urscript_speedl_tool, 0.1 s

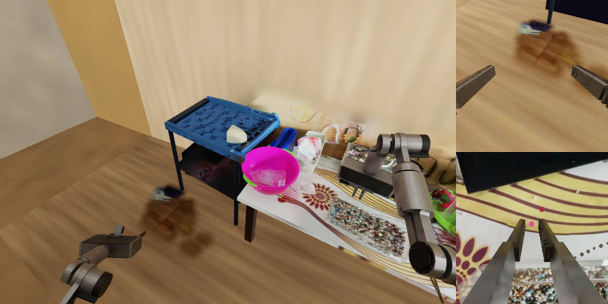R 473 625 542, 22 94 25, 76 -1 -65, 16. L -381 747 472, 1 66 75, 100 2 -3, 92. Base. Camera 641, -1 61 79, 100 1 0

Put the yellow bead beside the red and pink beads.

speedl(in_tool([0.001, 0.020, -0.119, -0.01, -0.09, -0.03]), a=5) # right
rq_move(187) # right
speedl(in_tool([0.000, 0.000, 0.000, 0.00, 0.00, 0.00]), a=5) # left
rq_move(0) # left
set_base([0.000, 0.000, 0.00])
